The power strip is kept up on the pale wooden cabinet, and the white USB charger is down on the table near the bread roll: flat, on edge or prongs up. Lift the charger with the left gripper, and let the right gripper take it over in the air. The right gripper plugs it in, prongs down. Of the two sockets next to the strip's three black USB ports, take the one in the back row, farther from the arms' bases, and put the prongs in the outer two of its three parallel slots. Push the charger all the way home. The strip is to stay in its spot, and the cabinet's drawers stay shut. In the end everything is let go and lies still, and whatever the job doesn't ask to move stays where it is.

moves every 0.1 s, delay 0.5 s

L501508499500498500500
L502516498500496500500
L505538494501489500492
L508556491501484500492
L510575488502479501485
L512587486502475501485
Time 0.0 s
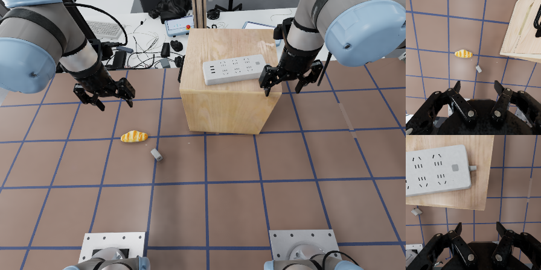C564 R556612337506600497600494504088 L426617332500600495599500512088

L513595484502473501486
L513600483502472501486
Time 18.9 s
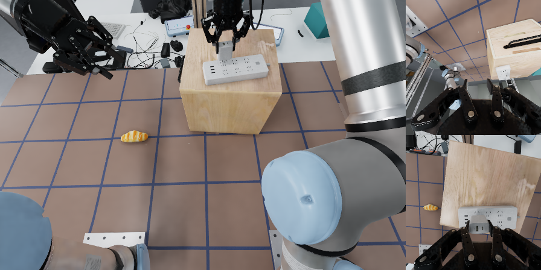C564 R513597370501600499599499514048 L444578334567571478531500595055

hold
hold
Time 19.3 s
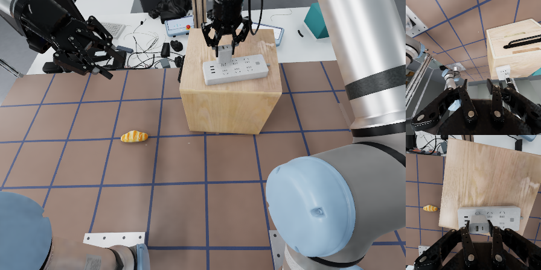C564 R513599369501600499599499514048 L444578334567571478531500595055

hold
hold
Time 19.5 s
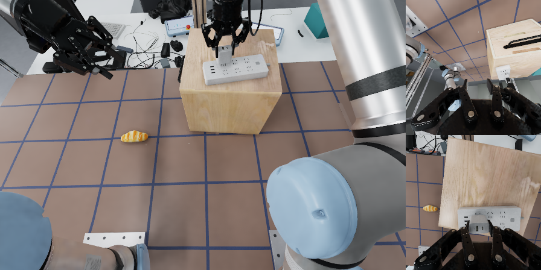C564 R513599369501600500599499514048 L444578334567571478531500595055

hold
R500501500
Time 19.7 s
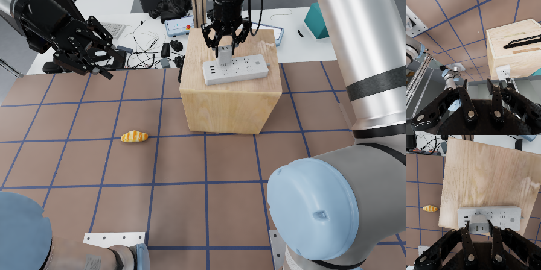C564 R513599369501600500599499514048 L444578334567571478531500595055

R500502500
R500504500
R500505500
R500506500
R500507500
R500508500
R500508500
R500509500
R500509500
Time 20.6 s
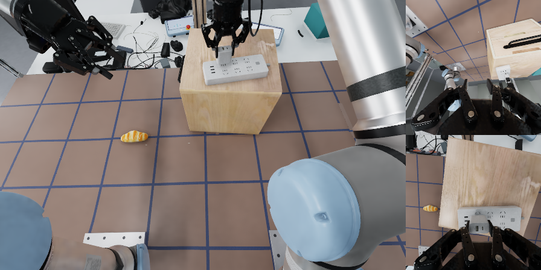C564 R513600369501600500599499514048 L444578334567571478531500595055

R500509500
R500509500
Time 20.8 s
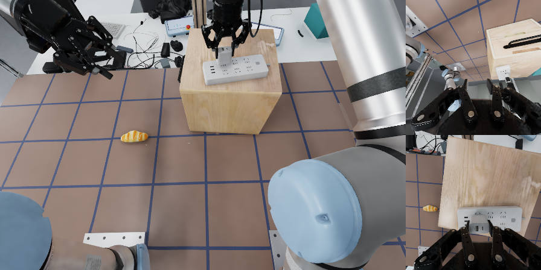C564 R513601369501600500599499514048 L444578334567571478531500595055

R500507500
R500505500
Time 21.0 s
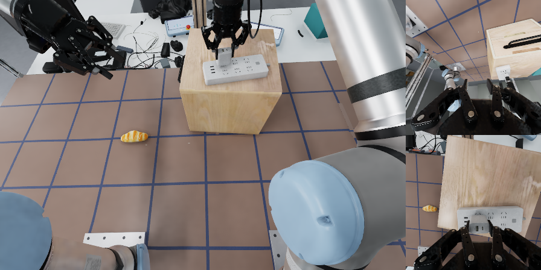C564 R513602369501600500599499514048 L444578334567571478531500595055

R500503500
hold
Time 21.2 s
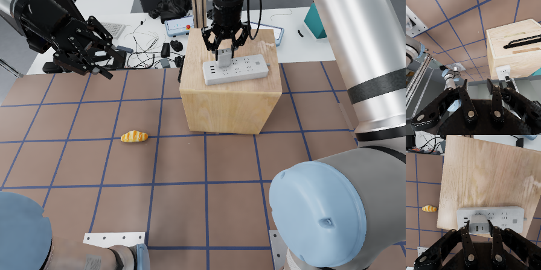C564 R513603369501600500599499514048 L444578334567571478531500595055

hold
hold
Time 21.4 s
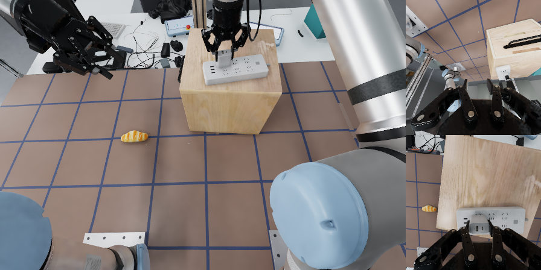C564 R513604369501600500599499514048 L444578334567571478531500595055

hold
R500501500500500500522
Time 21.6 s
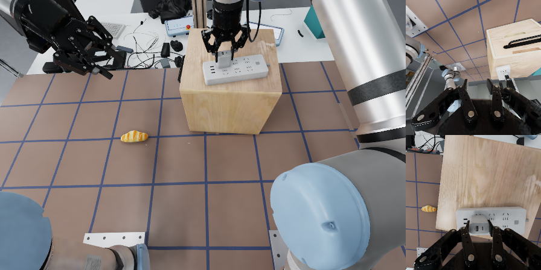C564 R513604369501600500599499514048 L444578334567571478531500595055

R500501500500500500522
R500501500500500500522
